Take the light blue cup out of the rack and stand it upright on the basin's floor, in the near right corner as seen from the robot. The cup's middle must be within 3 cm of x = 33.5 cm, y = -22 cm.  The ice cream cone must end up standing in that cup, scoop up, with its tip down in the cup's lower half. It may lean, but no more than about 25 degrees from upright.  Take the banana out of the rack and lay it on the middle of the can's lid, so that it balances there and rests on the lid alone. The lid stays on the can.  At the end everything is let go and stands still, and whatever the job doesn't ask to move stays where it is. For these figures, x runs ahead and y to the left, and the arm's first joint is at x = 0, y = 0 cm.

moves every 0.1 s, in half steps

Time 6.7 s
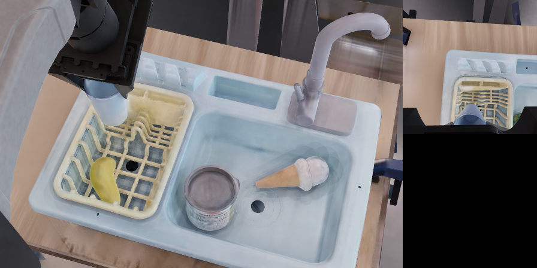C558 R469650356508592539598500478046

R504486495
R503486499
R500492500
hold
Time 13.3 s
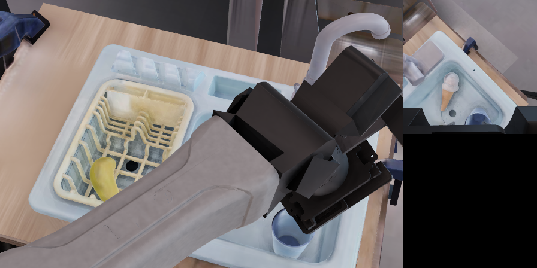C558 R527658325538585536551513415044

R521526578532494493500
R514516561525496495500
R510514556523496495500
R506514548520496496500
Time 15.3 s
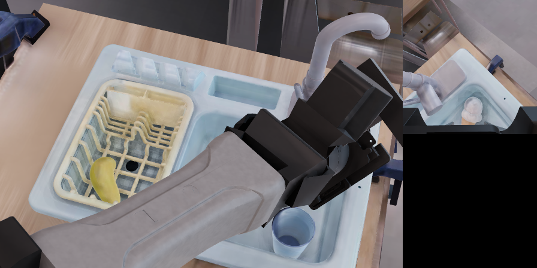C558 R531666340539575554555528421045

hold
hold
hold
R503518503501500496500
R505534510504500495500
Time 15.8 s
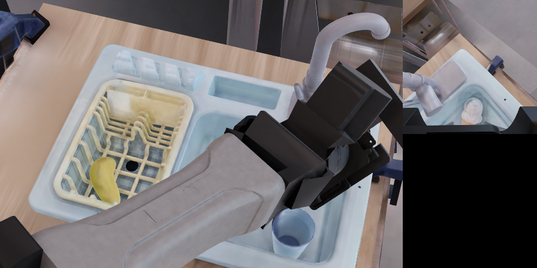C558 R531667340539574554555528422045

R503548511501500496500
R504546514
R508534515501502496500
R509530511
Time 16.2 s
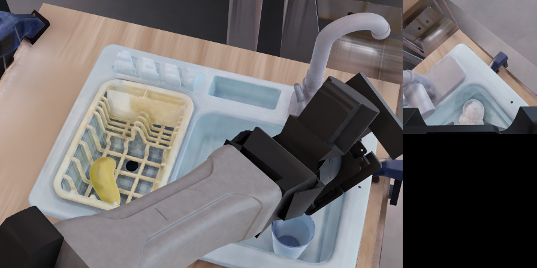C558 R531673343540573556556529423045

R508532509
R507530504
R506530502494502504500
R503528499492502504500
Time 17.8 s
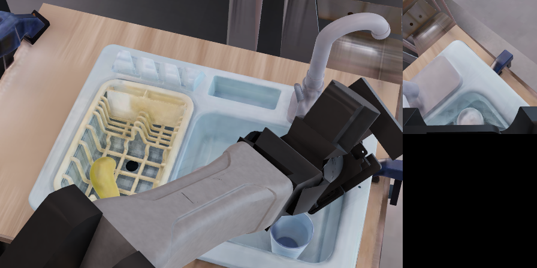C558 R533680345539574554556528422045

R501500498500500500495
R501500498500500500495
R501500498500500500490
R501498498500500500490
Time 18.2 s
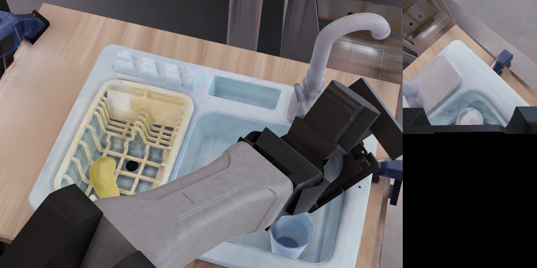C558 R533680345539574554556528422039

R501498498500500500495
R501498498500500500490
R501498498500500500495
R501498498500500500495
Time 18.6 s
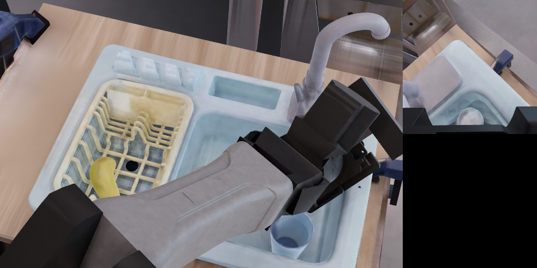C558 R533680346539574554556528422038

R496492494497500501495
R491486489496500505505
R490460486494500504500
R489436488
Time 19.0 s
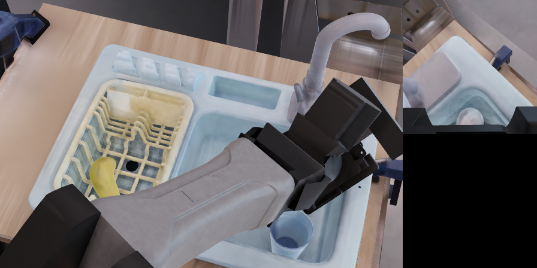C558 R532680344536577552555527421038

R479412481
R467394473
R446384458
R436378452506502496500
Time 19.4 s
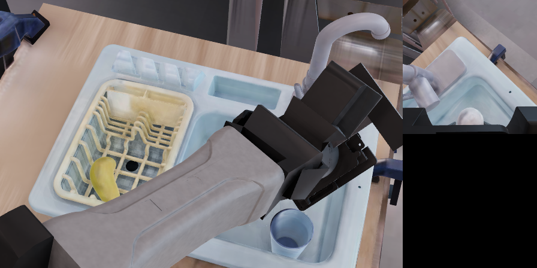C558 R527668340536578550554526420038

R432380457509500492500
R429388458511500493500
R448430471506500496500
R469466480
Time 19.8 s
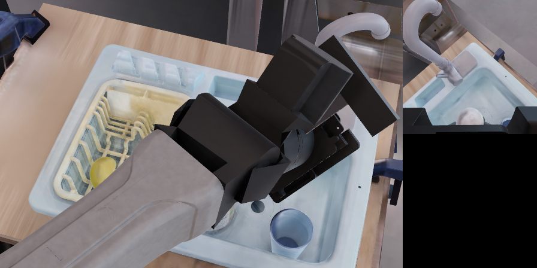C558 R519651335539574555556528422038

R483494488
R490502493
R492498498
R494496500
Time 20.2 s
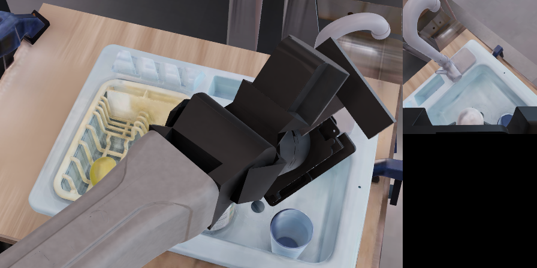C558 R518652334539575553555527421038

R494496500
R494496498
R496494499
R500490500
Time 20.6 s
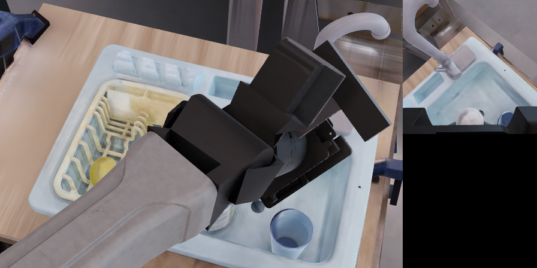C558 R517653334538576553555527421038

R502488501
R502492501
R501496503
hold
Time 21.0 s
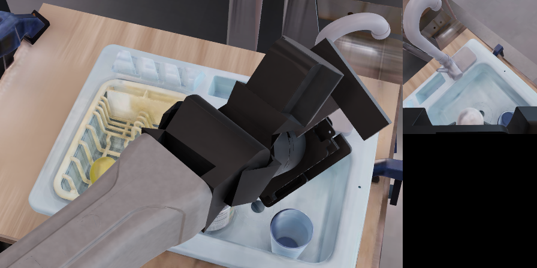C558 R517651334539575554555528421038

hold
hold
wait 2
R509496497504500482500
R517490493505500466500
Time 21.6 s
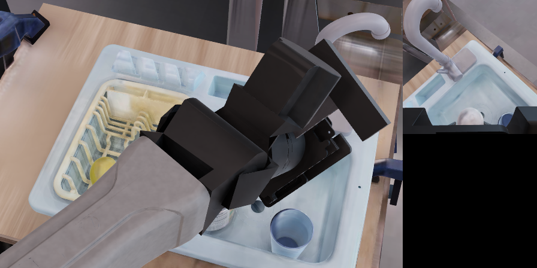C558 R517652333541573554556527421038

R523484488507500452500
R534468492508498442500
R544460495509498438500
R548456494510500436500
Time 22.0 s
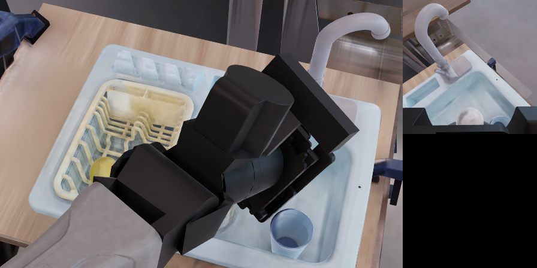C558 R519652331556560556561515422038

R546456494510500436500
R542456493508500435500
R542452494508500435500
R540448494511500434500
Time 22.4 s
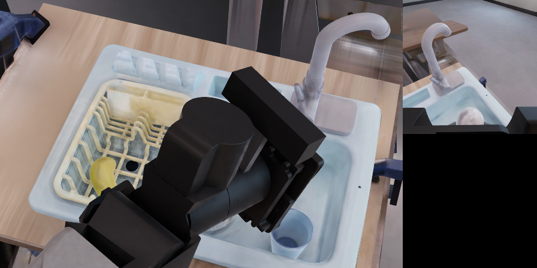C558 R523650329570541559564500423038

R541444490511500434500
R538440487511502434500
R537434489511502434500
R536430486511502434500
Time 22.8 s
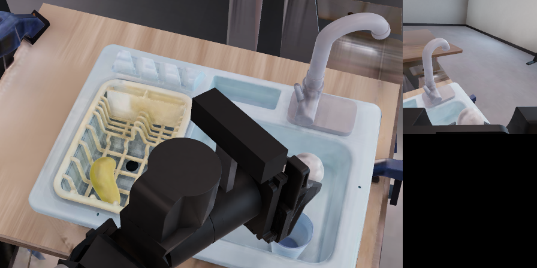C558 R526647327578518561563485424038

R535430484511502434500
R536428480512502435500
R524458483513504447500
R517492487514504463500
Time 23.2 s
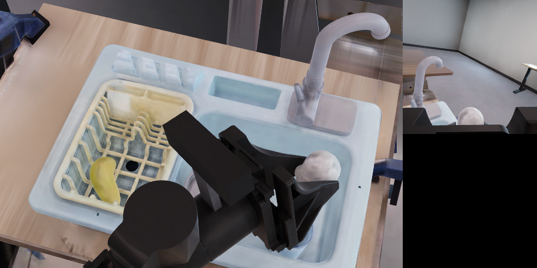C558 R529642324580493560557474422038

R504534493507500477500
R502552494504500487500
R501534496504500489500
R503524499503500490500
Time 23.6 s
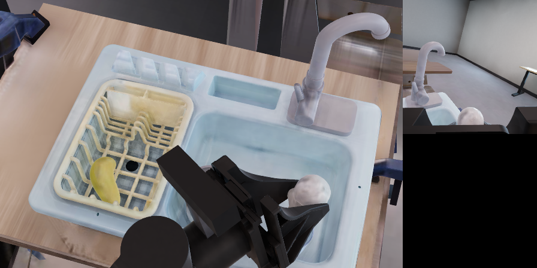C558 R529652323580490560556473421038

R505516497503500490500
R505522497500500494500
R503528497
R503526499494500498500
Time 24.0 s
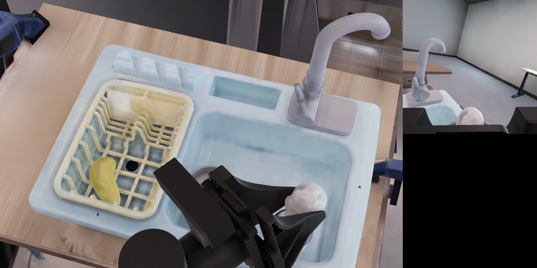C558 R528656322580488559555473421038

R504522499494500498500
R506522500494500500500
R506526500491500501500
R504528499491500503500
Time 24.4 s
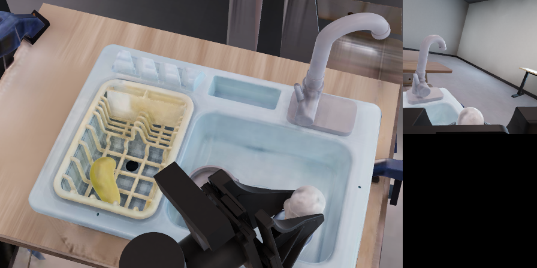C558 R528657322580489559555473421038

R504530499491500503500
R504530499491500503500
R504528499491500501500
R504520499491500501500
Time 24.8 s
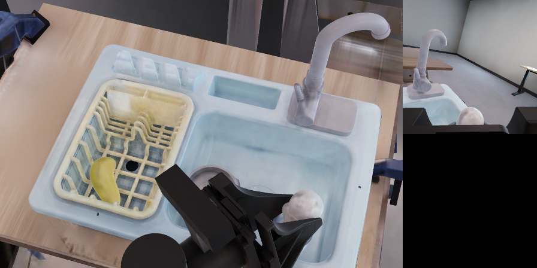C558 R528660322580491560556473421038

R504514499494500500500
R506512500494500500500
R506512500494500500529
R504512501494500500529
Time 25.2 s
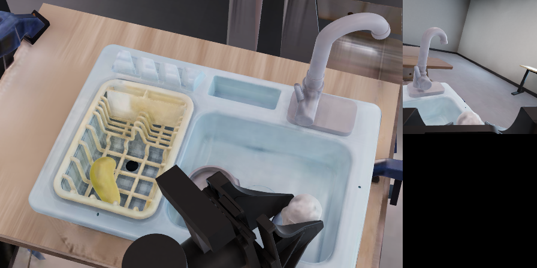C558 R528661322580492560556472422057

R503508503496500499520
hold
hold
R502494501
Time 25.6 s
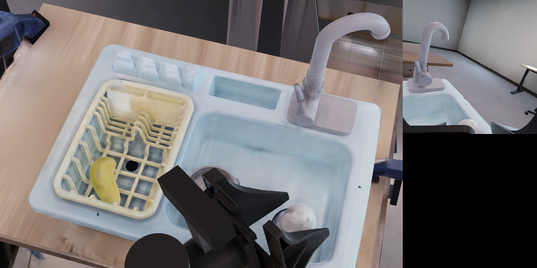C558 R528662322580493560555470422066

R501492503
R499494502
R499494502
R502496501
R502496501
R500496500
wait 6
R490478497489492509500
R478456491476486517500
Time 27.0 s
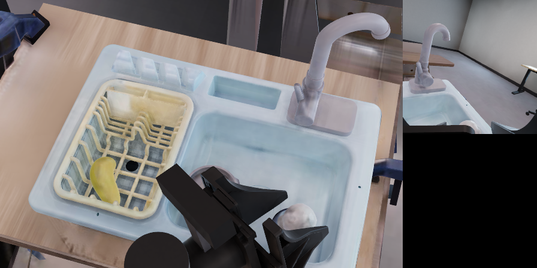C558 R527659322579494561557470424066

R464454493465480524500
R456486499454476532500
R448562506437474545500
R441614508424474553500
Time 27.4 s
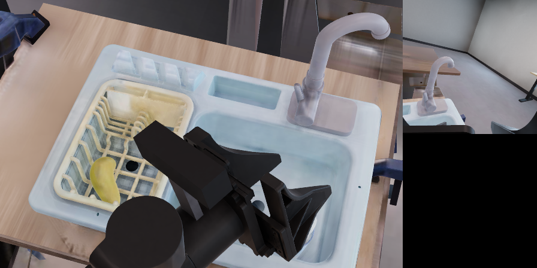C558 R523641323572501569565466432066

R434616504425474552500
R425588503431472545500
R426560502439470539500
R427548500442472536500
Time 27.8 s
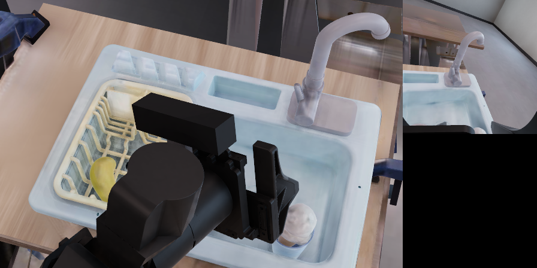C558 R515647326560533573579463452066

R427548500442472536500
R425556497440472537500
R427562493439472539500
R426558489439472539500
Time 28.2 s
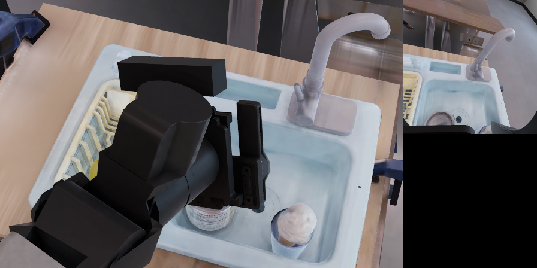C558 R507647330544555571590466471066

R424554488440472537495
R420552487440472537495
R414552485440472536490
R411554484440472536490
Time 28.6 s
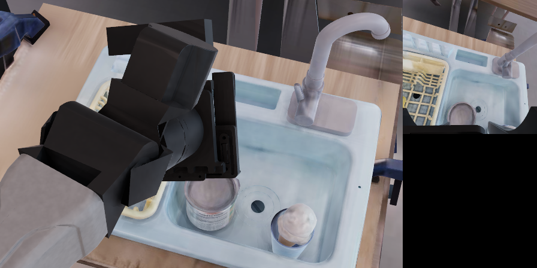C558 R498649333525575561597476491051

R409554483440472536490
R410550486443472534500
R414548487445474533494
R415546490446474531500
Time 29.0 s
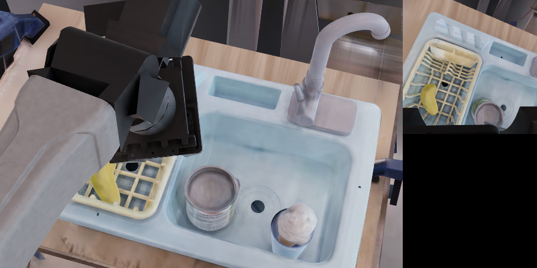C558 R487653336505589545599490509043

R421542490448476530500
R430536488454478525500
R440530483459482523500
R457522478470486516500
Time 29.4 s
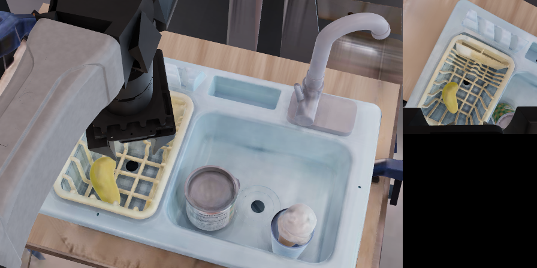C558 R478657339491596528598503520042

R464518480473488512500
R469518484475490511500
R471518493477490512500
R471520493480490510500
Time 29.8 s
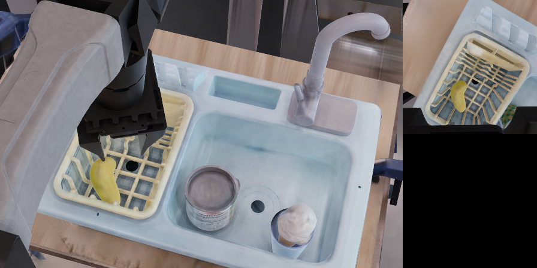C558 R475658339486597521597509523042

R473520491480490510500
R473518493480490510500
R474518496480490508500
R477516493483492507500
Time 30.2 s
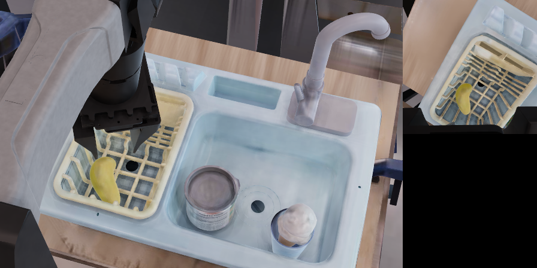C558 R472659340483597516596513526042

R483514488486494506500
R488512486488496505500
R491512489491498503500
R493512489491498503500
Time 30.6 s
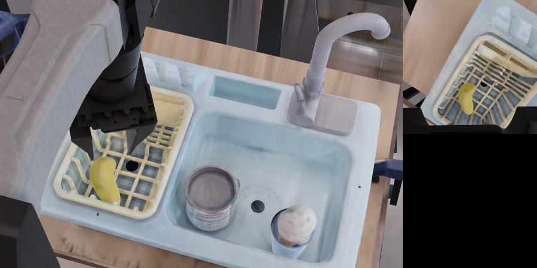C558 R471659340482597514595514527042

R492512491491498503500
R492512491491498503500
R494510494493498502500
R497504497
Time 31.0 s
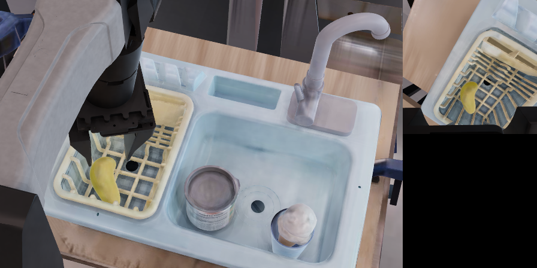C558 R470661338480597510595517527042

hold
hold
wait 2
R498520512516506503500
R495542523532510506500
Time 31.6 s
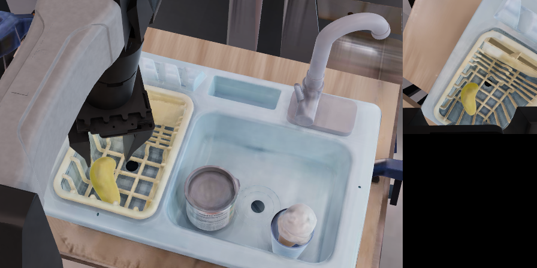C558 R470663338479597511595518527042

R495560523541516509500
R497552528548520509500
R501540536541518505500
R504534535527512500500
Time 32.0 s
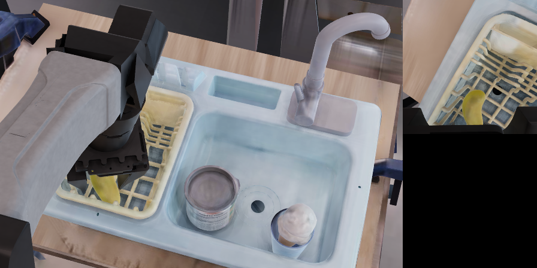C558 R467675337475594522595520524042

R500526532517508499500
R496524518509506499500
R498518508504506499500
R497512503
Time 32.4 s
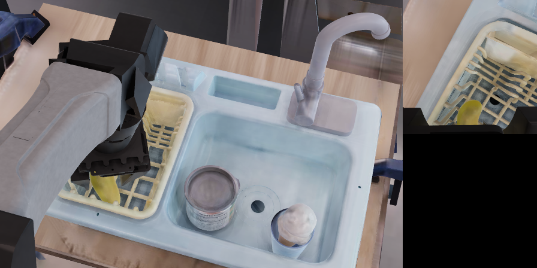C558 R467678339476593526595518524042

R499506502
R499506502
R498506499
R499504497
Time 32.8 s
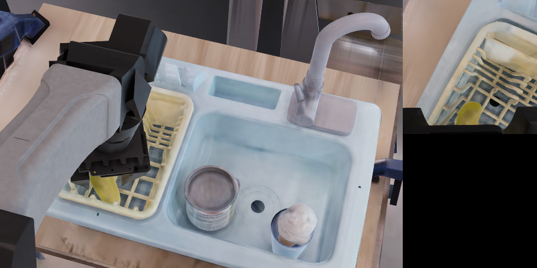C558 R467679339476593527596518523042

R501502498500502500495
R502498501502502501495
R502496501503500499493
R502496501502500501493
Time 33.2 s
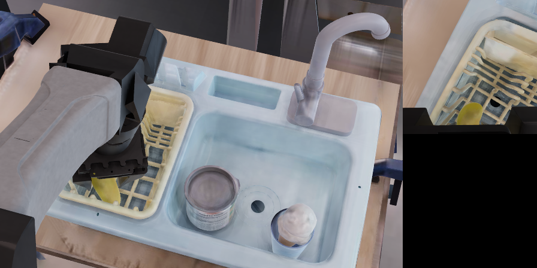C558 R467679339476593527596518522033

R501496498500500500493
R501496498500500500493
R501496498500500500495
R501496498500500500495
